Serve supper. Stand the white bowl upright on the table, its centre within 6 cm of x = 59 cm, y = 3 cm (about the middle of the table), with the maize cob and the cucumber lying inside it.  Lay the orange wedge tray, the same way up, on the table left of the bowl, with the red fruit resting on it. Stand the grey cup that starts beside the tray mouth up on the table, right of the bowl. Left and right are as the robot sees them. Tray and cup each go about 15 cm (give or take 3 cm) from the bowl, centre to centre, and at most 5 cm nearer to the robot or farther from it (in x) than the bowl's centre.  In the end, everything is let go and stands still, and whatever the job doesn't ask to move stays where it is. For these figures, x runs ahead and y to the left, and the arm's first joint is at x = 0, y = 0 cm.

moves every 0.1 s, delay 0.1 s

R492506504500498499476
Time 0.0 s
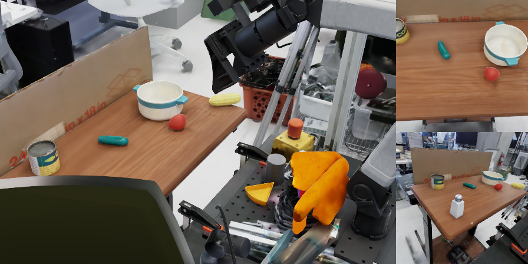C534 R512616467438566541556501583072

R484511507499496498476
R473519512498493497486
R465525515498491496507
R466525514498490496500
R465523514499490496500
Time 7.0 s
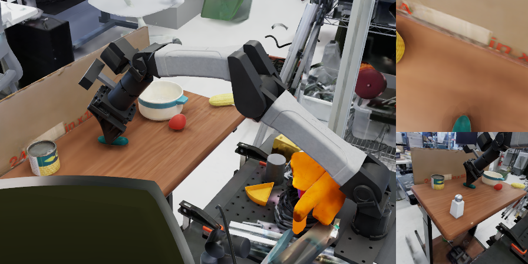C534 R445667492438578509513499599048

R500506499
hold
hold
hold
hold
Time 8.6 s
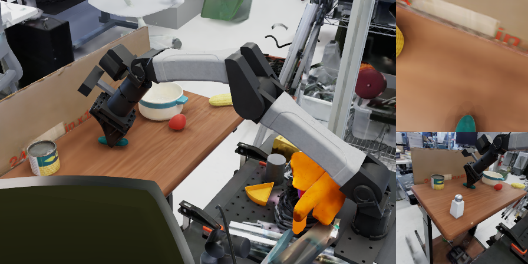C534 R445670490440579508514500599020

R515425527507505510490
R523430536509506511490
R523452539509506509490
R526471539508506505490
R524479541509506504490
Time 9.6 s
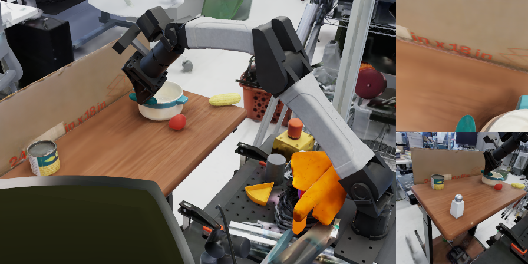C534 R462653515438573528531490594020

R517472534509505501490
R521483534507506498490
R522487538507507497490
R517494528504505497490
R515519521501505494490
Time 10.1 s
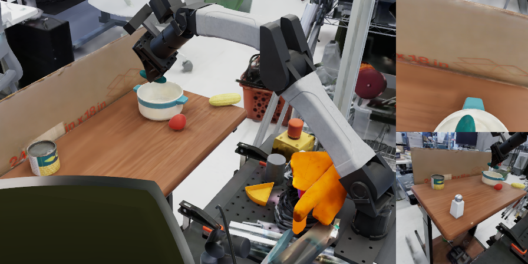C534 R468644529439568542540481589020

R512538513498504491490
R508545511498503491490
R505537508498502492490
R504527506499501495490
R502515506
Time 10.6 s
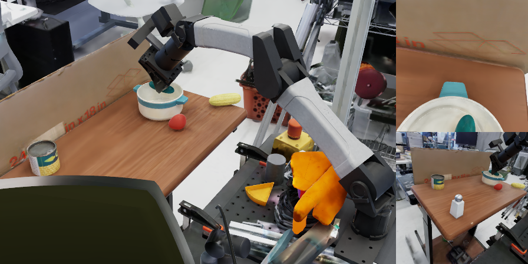C534 R473658535449574544544479587019

R500509506502500499490
R499511505
R499513504
R499513503
R499512503
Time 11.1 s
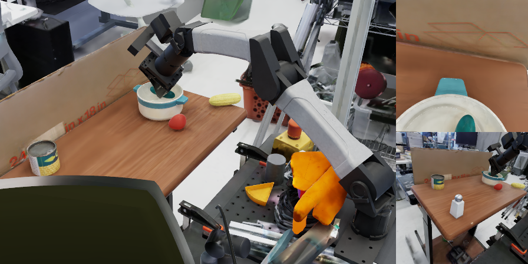C534 R473661536450574545545477586019

R498511504500499499490
R499513503
R499515503
R499510502
R499505503
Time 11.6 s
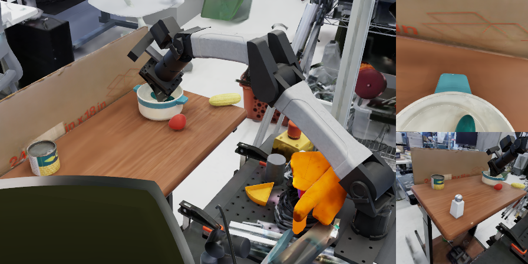C534 R473665536451575545545477586019

R499504503
R499504502
R499504502
R500505501
R500505501
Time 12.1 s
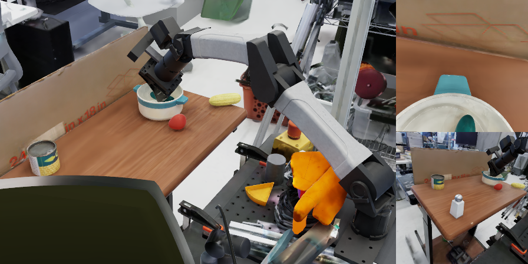C534 R473665536451574545545477586019

R500504501
R500503500
hold
hold
hold
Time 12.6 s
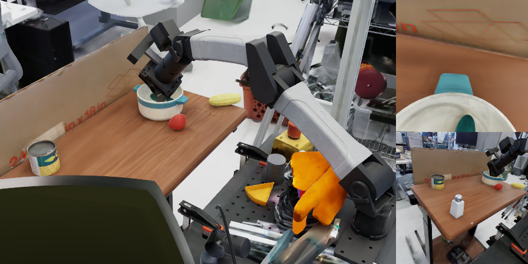C534 R473667536451575545544476587019

hold
R500499501500500500514
R500499500500500500512
R500499500500500500511
hold
hold
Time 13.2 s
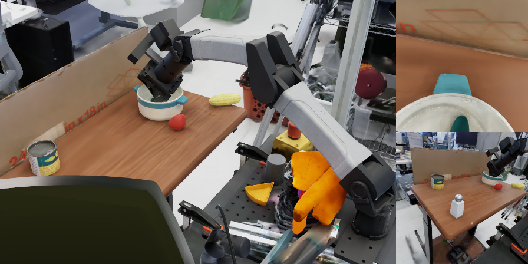C534 R473667537451575545544476587032

hold
hold
R500487500
R501475499500500501500
R500456493499499505500
R501444485496499508500
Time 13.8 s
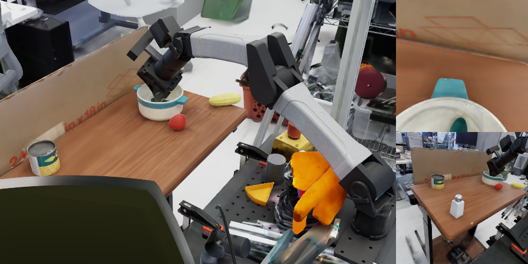C534 R472664537450574546544476586032

R498444471492499509500
R493440462490500511500
R488441456489500512500
R490455464491500509500
R486484463490500505500
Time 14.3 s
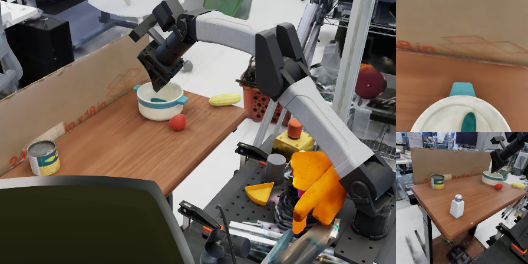C534 R471651530444573539546488588032

R484506465488500501500
R485516466487500499500
R488511475490500499500
R492517484493501499500
R496519490495501499500
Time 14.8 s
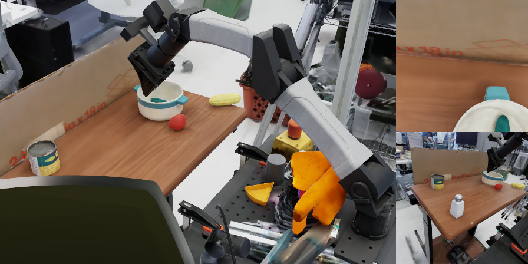C534 R466652521442575532545497589032

R497519493496501499500
R495517495497501499500
R493514497
R493509497
R492505497
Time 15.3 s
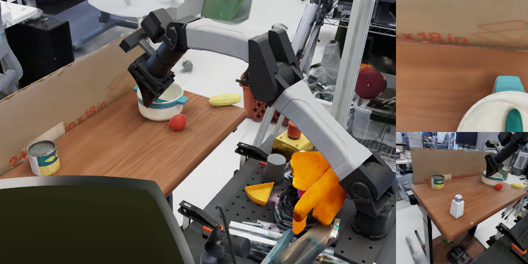C534 R466659520445579529546500589032

R491503498
R491505498
R492509497
R493510495
R494508494
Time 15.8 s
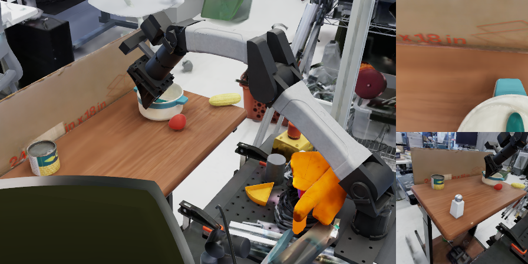C534 R466661521444578529546499589032

R494505495
R494504495
R495504495
R496504495
R496504495
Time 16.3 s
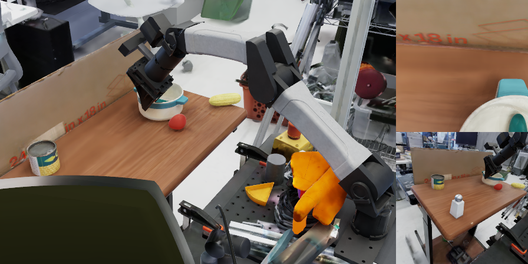C534 R465662520444578529546500589032

R498502497
hold
hold
R501500501
R501499501
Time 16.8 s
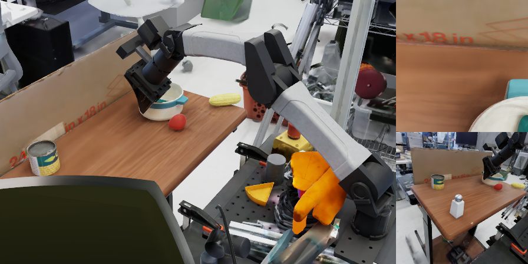C534 R464663519444578529546500589032

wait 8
R501499501500500500468
R501499501500500500468
R500499500500500500482
hold
hold
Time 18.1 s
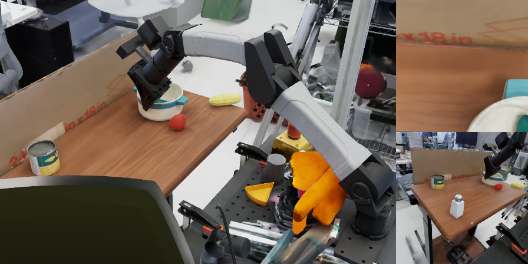C534 R464663519444578529546500589004

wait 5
R503488500
R507478501
R520463502500503500496
R532453503501506501496
R526441492501506501496
R512423482502506503496
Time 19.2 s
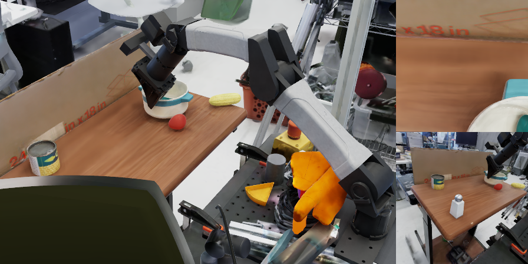C534 R469660518448581527548502588004

R497429485505503506496
R487440475505502505496
R484455464503501503496
R482463459
R481469457502502502496
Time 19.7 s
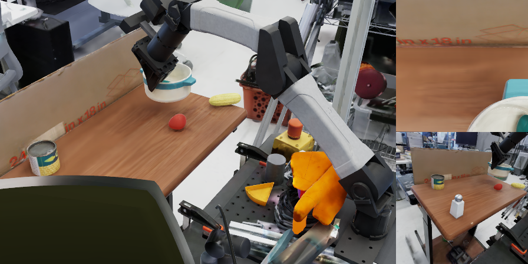C534 R467645509448580529551502586004

R481469458503503504496
R482470461504504505496
R481481468505505506496
R477492476505506507496
R477501480505507507496
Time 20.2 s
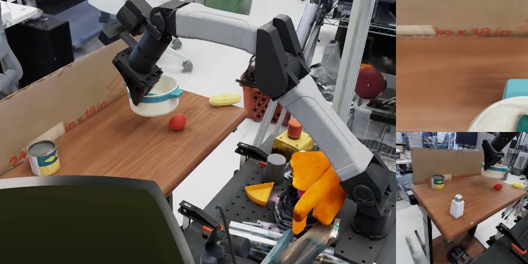C534 R461645492451582528552502586004

R478508485505507507496
R479510488505506507496
R480506492506505508496
R482497497506504509496
R483495500506504509496
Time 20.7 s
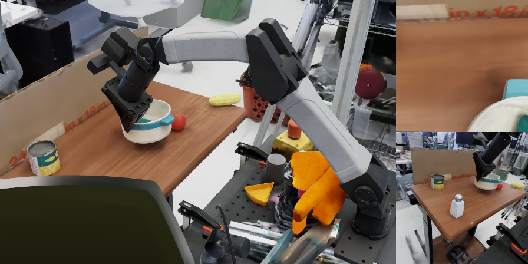C534 R456657484454583530556501583004

R485495501506503508496
R487495501505502508496
R488496500505502507496
R490495499504501506496
R490490500504501506496
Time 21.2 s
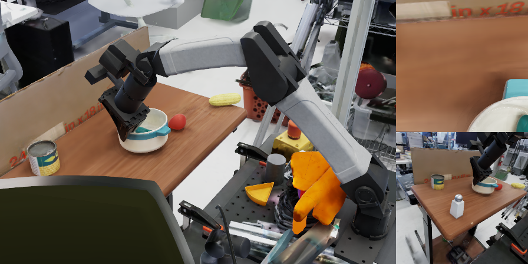C534 R454662483452581533558501582004

R491492500503501505496
R492495499503501504496
R493497499503501504496
R493500498503500504496
R494501498503500503496
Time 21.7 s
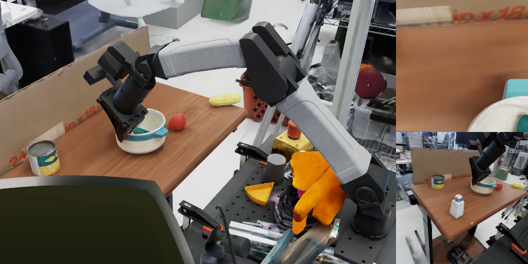C534 R453662483451580534558501581004

R495499498502500503496
R497498497
R498498497
R498498497
R498498497
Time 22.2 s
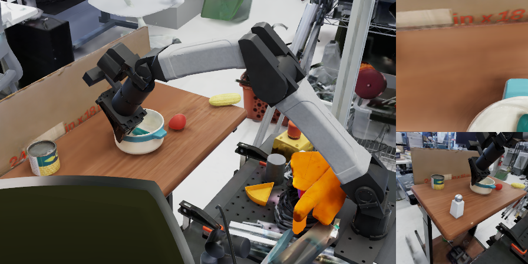C534 R452663483450579536558501581005

R498498497
R498498497
R498498497
R498498498
R498499498
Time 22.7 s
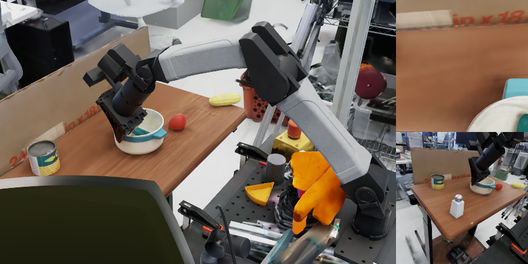C534 R452663483449578537559500581005

R499499498
R499499499
R499499499
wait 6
R500499500500500500532
R500499500500500500532
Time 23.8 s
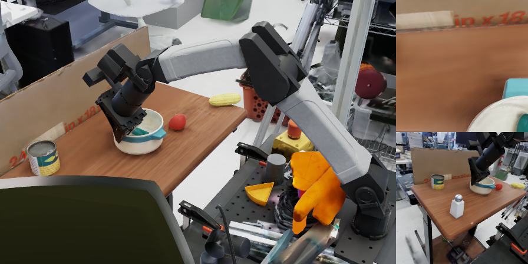C534 R451663482449578537559501581007

R500499500500500500527
R501499502501500499506
R502499503
R502499504
R502499504
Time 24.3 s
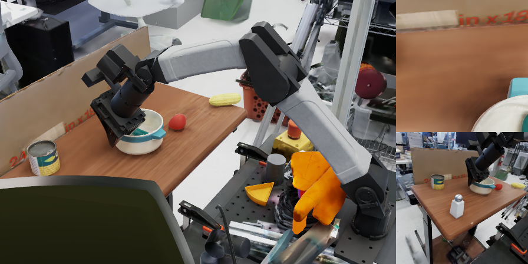C534 R451663481448578535558502581036

R502499503
R502499503
R502487503
R503475503501499499500
R508456507501495499500
R515445509502492499500
R527453514501489498500
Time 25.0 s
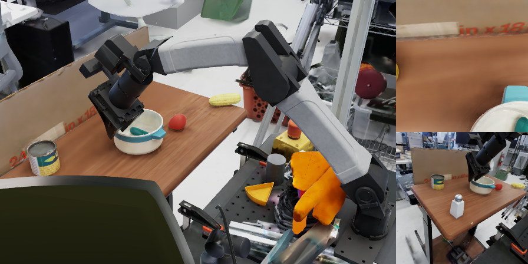C534 R450654482447577535555500583036

R538464519501488497500
R543475523501486497500
R533490514500489497500
R532500511499488496500
R532505511499487496500
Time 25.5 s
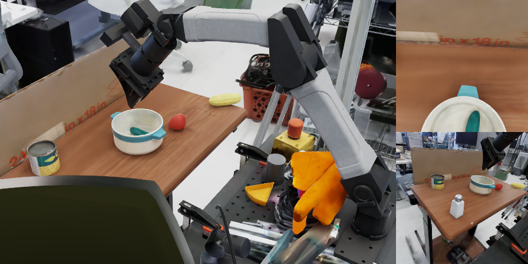C534 R463642493445577533549497587036

R535503512499486496500
R527498510500489498500
R529493516501490500522
R531493515501488500522
R535495516501487499513
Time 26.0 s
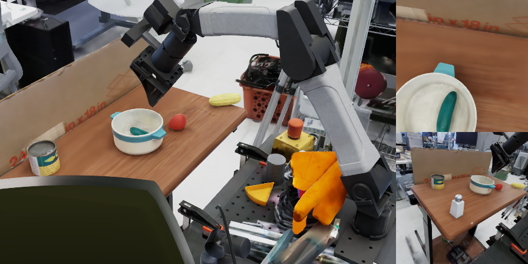C534 R474644499446580527539495592053

R526497511500489499500
R529498512500489499500
R531499512500488498500
R536499514500487498500
R528498509500489498500
